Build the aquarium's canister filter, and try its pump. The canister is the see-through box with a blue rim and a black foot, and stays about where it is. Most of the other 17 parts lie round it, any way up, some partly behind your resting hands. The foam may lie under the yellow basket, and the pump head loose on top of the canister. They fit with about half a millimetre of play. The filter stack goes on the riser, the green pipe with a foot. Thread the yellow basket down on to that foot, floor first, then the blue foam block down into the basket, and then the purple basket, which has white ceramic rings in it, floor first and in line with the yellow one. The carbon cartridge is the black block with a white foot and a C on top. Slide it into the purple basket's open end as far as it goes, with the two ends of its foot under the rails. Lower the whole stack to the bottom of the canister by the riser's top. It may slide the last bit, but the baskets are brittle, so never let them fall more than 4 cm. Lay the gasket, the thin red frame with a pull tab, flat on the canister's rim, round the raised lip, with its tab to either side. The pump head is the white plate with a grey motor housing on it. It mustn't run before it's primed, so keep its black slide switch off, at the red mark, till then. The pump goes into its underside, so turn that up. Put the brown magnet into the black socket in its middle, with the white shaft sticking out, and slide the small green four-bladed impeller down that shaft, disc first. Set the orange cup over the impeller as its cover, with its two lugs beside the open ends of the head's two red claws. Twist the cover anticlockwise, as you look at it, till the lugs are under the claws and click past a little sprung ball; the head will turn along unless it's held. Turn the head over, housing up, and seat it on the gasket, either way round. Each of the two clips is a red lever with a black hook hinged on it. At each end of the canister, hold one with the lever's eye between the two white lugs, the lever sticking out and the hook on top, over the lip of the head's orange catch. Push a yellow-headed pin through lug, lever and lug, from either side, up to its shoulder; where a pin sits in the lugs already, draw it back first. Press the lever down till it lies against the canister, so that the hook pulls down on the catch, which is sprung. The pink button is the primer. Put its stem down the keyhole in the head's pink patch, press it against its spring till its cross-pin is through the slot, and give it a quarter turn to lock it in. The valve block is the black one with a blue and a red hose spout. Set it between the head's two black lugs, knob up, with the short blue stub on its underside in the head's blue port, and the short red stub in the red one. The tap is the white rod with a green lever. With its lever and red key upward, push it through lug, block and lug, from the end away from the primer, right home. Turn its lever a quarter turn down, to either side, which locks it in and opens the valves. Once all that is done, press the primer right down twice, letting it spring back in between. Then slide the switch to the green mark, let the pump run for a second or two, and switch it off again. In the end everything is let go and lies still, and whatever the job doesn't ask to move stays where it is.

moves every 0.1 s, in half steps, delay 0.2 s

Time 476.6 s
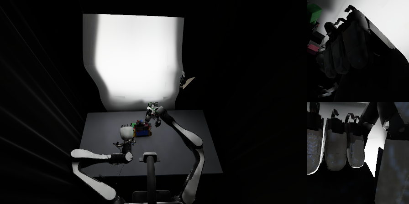C552 R492744396429563470497454411000 L462751371550569552477453585090

R512524491495500494500
R510524493498500493500
R510524493498500493500
R513524492496500492500
R510524493496498492500
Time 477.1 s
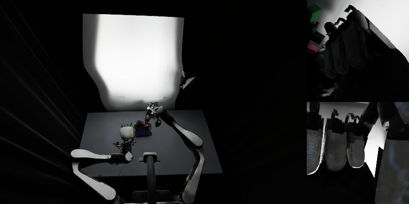C552 R492744396429563470496453412000 L462751371550569552477453585090

R510526493496498492500
R510524493496500495500
R512524491496500495500
R512524491496500492500
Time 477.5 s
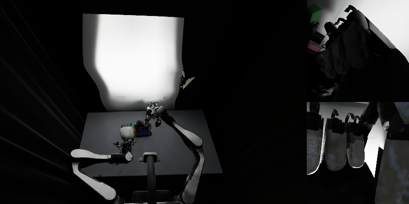C552 R492744396429563469497453412000 L462751371550569552477453585090

R512524494496500492500
R512524494496500492500
R506514495498500496500
R504504498500500497500
R505508496
R509514494
R511516496
R514518495496500495500
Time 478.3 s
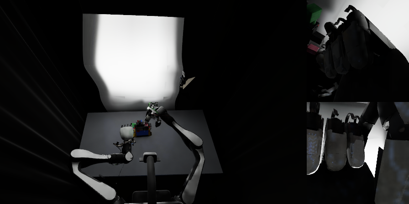C552 R492744396429563470497454412000 L462751371550569552477453585090

R513518492496500495500
R509512494496500495500
R508512493
R506514495496500495500
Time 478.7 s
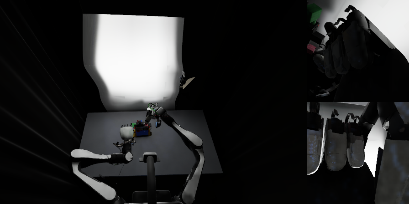C552 R493746396430564469497453412000 L462751371550569552477453585090

R505512494
R504512495
R505512496
R506512495
R506512495
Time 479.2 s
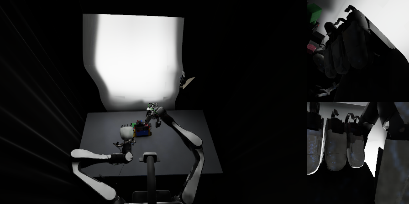C552 R492746396430564469497453412000 L462751371550569552477453585090

R506510495
R506512495
R508512493
R508512493
R508512493
R508512496
R508512496
R508512493
R508510493
R506512495
R508512496
R508512493
R502494497
R500478500497500498500
R502448501503498500524
R504420505508498503524
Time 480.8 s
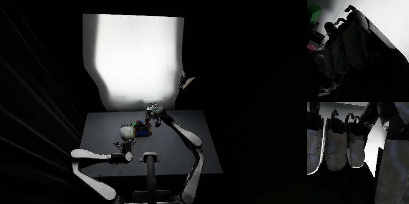C552 R492746396431565468496453412000 L462751371550569552477453585090

R510434520520494500520
R517466530528490496513
R519488532532484494509
R517492530533482493506
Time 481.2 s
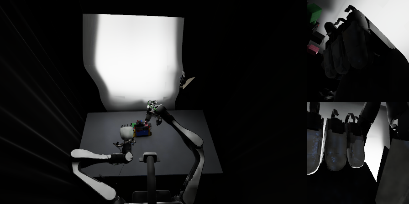C552 R495739397435570470498459409014 L462751371550569552477453585090

R515496529532482491505
R518500526530482490505
R515498524530480490500
R513496522531480489500
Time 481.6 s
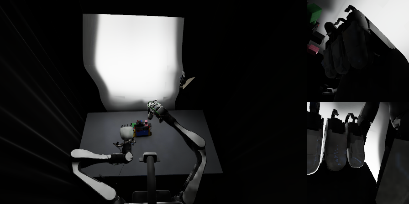C552 R499739403445581479506479402017 L462751371550569552477453585090

R510494520528480489500
R508494516528478489500
R503492512528476489500
R504492511527476488500
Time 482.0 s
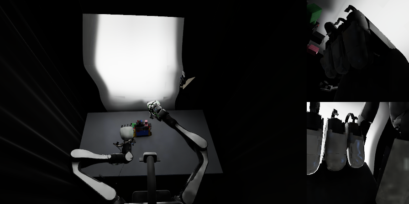C552 R502739408456589489519498402018 L462751371550569552477453585090

R501490508526476489500
R500490507526476489500
R498490503526474489500
R496490499526474489500
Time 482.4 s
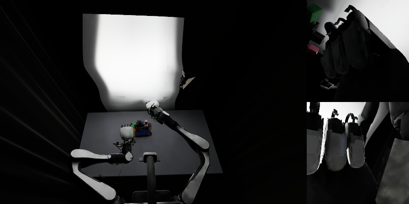C552 R503739410467594500535512407018 L462751371550569552477453585090

R494488495524474488500
R492488494524474488500
R489490492524472488500
R488490489522472487500
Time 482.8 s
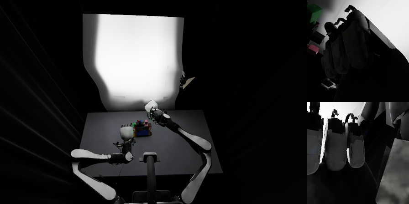C552 R503738411476596512552523418018 L462751371550569552477453585090

R489492484521472489500
R486490482521472489500
R486494479521470486500
R485494476520470487500
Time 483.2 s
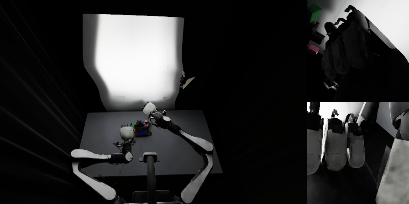C552 R502737409484596524569528433018 L462751371550569552477453585090

R483496472518470489500
R485496471520470487500
R484498468518470486500
R484500465517468488500
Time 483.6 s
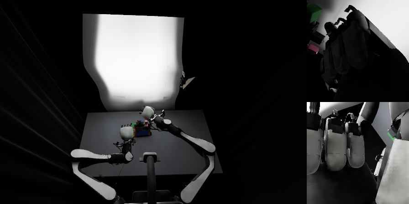C552 R499737405489593536585527455018 L462751371550569552477453585090

R483500462517468488500
R485502461515468486500
R485504456515468486500
R485506456515468486500
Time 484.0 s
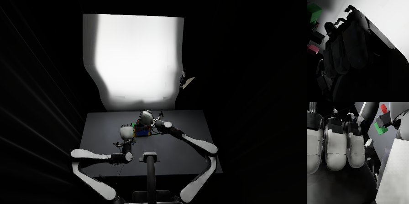C552 R497738399491589545594523474018 L462751371550569552477453585090

R488512453512468487500
R489514454511470486500
R488526456508472486500
R486534459505474486500
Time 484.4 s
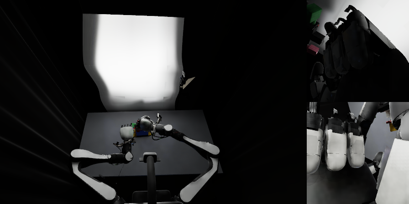C552 R494741392490585552599514496018 L462751371550569552477453585090

R489526472500484493500
R492526487496494495500
R495528496495498496500
R495530496494498495500
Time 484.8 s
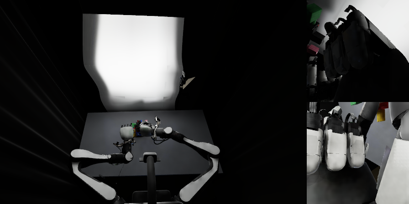C552 R493747386491584554599505510018 L462751371550569552477453585090

R498524499494500498500
R497516500496500499500
R496516499
R496512499497498498500
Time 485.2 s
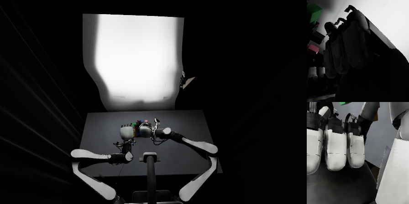C552 R494752385493585552599502510018 L462751371550569552477453585090

R497512498
R496510499
R497510498497500500500
R497504498
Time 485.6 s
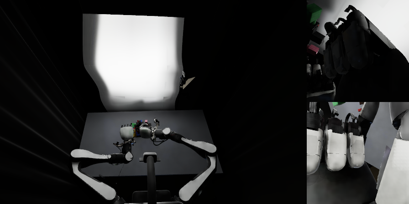C552 R494756385495586551599500510018 L462751371550569552477453585090

R496498499
R496494502
R496494499
R496494499
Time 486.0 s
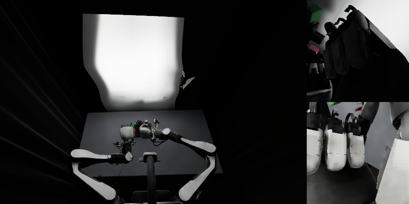C552 R494757385495587550599499510018 L462751371550569552477453585090

R496494499
R497494500
R497494500
R497496500
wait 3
R498508503
R496516505
R499518504
R502522501
R503522502
R503524502
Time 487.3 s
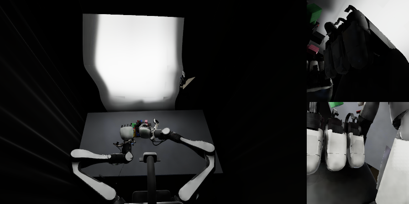C552 R492758386494586550599501510018 L462751371550569552477453585090

R503526502
R503526502
R503520500
R503514500497500498479
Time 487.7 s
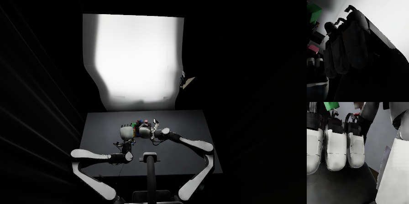C552 R492761387494586550599501510018 L462751371550569552477453585090

R504508498498500499479
R503506500498500499488
R504506498498502499494
R503506500500502500494
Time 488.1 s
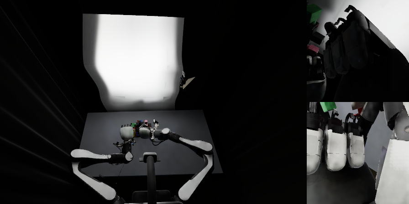C552 R492762387494587549599501511009 L462751371550569552477453585090

R503506500500500500494
R504506501
R504504498
R503504500
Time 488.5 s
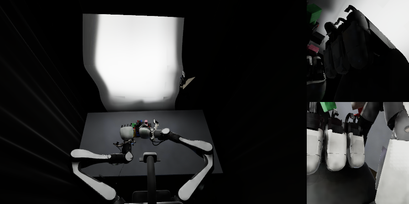C552 R492762387494587550599501511009 L462751371550569552477453585090

R501504498
R501504498
R501504498
hold
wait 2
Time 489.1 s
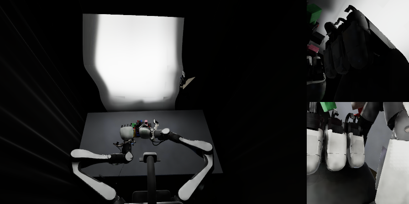C552 R492762387494586550599501511009 L462751371550569552477453585090

R496500499
R490498500
R489496502
R484496501
R480496500
R477496500
R482496501
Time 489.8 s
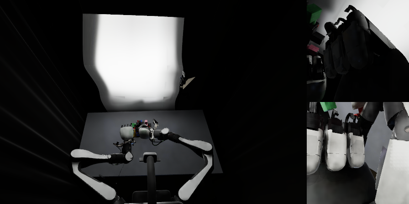C552 R491762387494587550599500511009 L462751371550569552477453585090

R487496500
R492496501
R493496502
R494496501
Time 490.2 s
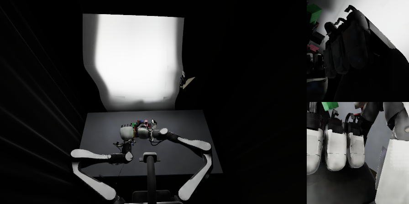C552 R489762387494587550599500511009 L462751371550569552477453585090

R493496502
R493496502
R493496502
R494496501
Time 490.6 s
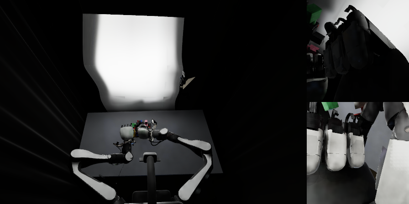C552 R489762387494587550599500511009 L462751371550569552477453585090

R494496501
R494496501
R494496501
R493496502
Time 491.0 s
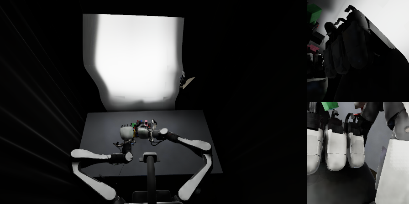C552 R489762387495587550599500511009 L462751371550569552477453585090

R494496501
R494496501
R494496501
R494496501
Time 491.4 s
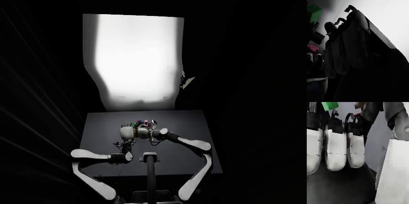C552 R489762387495587550599500511009 L462751371550569552477453585090

R494496501
R494496501
R493496502
R493496502
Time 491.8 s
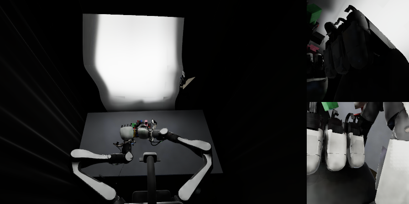C552 R489762387495587550599500511009 L462751371550569552477453585090

R494496501
R494496501
R494496501
R494496501
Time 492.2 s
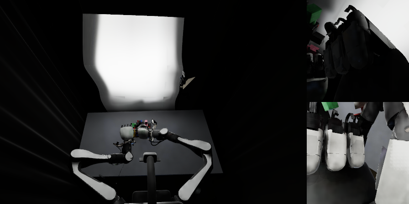C552 R489762387495587550599500511009 L462751371550569552477453585090

R494496501
R502498501
R507500500
R513502500
